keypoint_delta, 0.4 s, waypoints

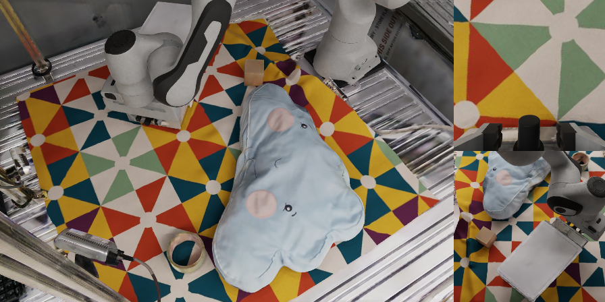R -217 797 564, 1 100 0, -98 1 22, 46. Camera 869, 1 87 50, 100 -1 0

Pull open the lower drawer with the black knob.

R502501494491501499500499499
